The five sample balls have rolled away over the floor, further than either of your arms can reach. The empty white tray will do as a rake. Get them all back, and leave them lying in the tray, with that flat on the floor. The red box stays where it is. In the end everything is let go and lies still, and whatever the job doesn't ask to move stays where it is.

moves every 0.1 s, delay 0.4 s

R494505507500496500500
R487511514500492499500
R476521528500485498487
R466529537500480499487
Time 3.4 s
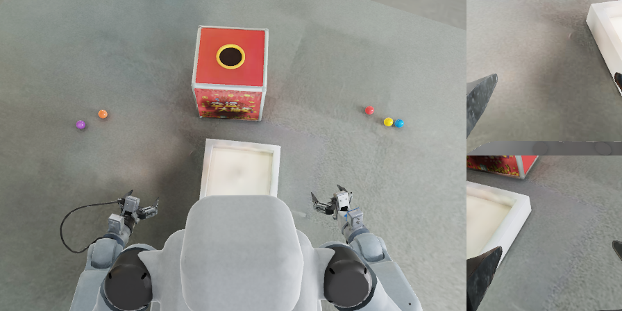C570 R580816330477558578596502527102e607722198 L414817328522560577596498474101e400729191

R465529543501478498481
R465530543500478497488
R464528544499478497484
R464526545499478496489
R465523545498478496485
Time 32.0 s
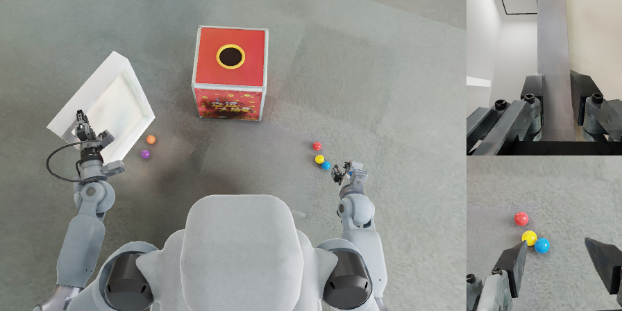C570 R602815349517572567596502474057e587753209 L375748381472501596503600500020e383740220

L530509488497500476490
L530520488497500476490
L531527489497500476490
L533538489496498476490
L535546489495498476490e540521494
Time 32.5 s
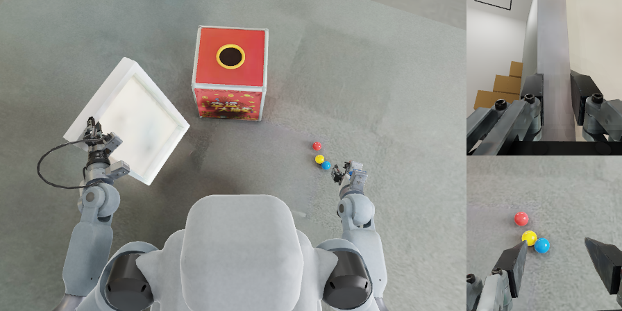C570 R602815349517572567596502474057e587753209 L385752375476520595536593490020e391745215

L536552490495498477490e543520494
L534556490495496479490
L534560490494495480490
L534560490493495481490
L532561489492495483490
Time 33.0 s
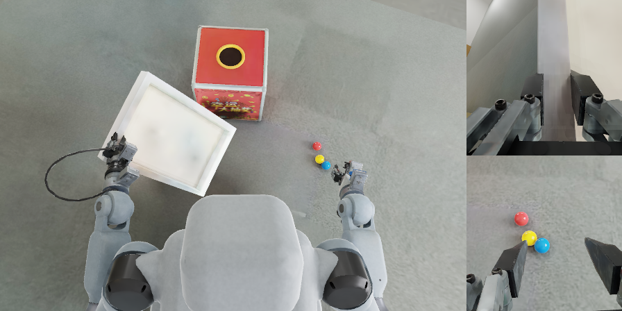C570 R602815349517572567596502474057e587753209 L403773368486538592575565484020e409754210

L532561489492495483490e516505501
L533561489492494484490e510504503
L533562488491494486490
L535562488491495486490
L534561488490494486490e509507510
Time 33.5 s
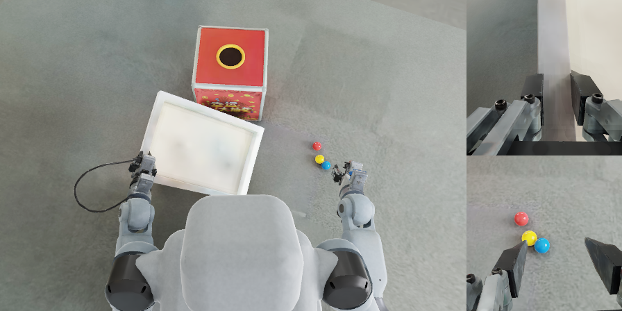C570 R602815349517572567596502474057e587753209 L417800362492551585592538486020e425760208

L533561488490493487490e503508513
L534561488489495490490
L532559489490495491490
L528554491491495492490e505509518
L516542495495497495490e488506515
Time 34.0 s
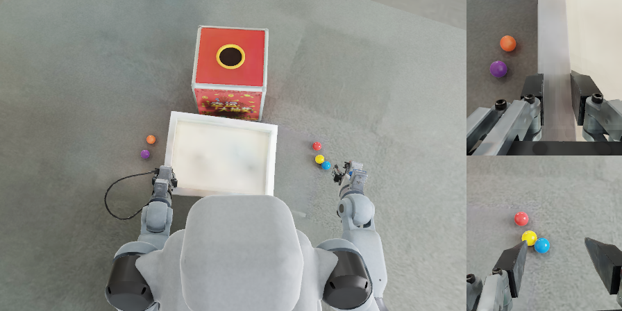C570 R602815349517572567596502474057e587753209 L433830356497566575599511494020e432763211

L507531499
L502523499
L503519499e482502509
L503512501e476501509
L503508500
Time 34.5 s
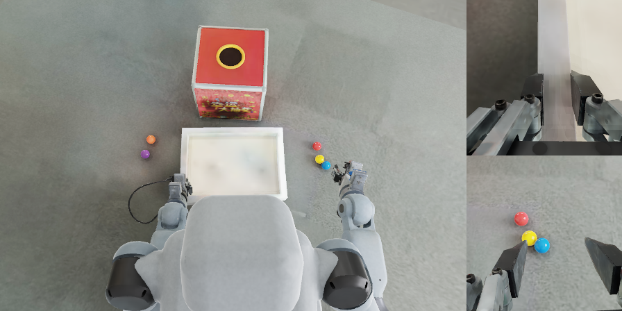C570 R602815349517572567596502474057e587753209 L444855351500576566600499502020e434767218

L504504500500501500539
L502502500500501500539e494500503
L502502500499501500533e494500503
L501502500499500500514
L502502500
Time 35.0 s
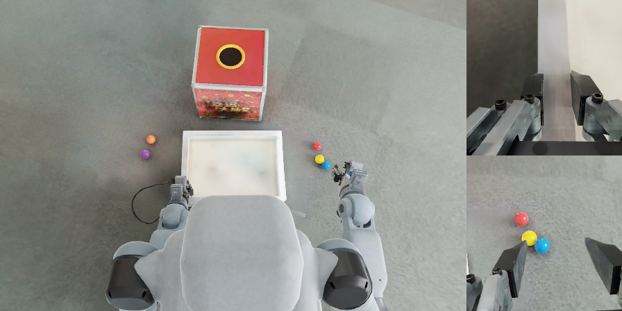C570 R602815349517572567596502474057e587753209 L444861351500576565600499501022e428767221

L502502499
L501502499
L501502499
L501502499
L501502499
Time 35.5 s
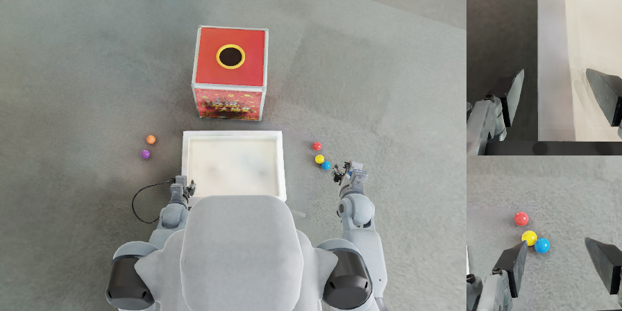C570 R602815349517572567596502474057e587753209 L444861351500576565600499501058e427767222

L501502500
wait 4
R500506502499497500500 L501488500
R500512505497493500500 L500477500
R501523510495488499500e547480523 L490466506e476493496
R501531514494483499500e559473535 L479462510e467492501
R502537513492481498505 L462475522
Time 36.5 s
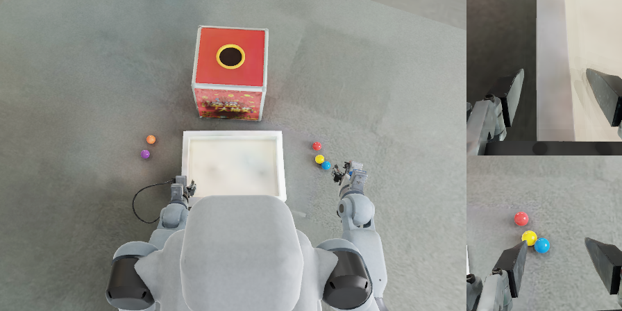C570 R601815349516572567597502475057e589752210 L444861351500576565600499501058e426767222

R502538512492482498505 L450492531
R503536514493482498506e538478550 L436501534501500502506
R504536515492482498500e533479554 L437503533500500501506e465495532
R505535513492482497500 L440503531500499501507e466494533
R503533514493483498500 L442503530
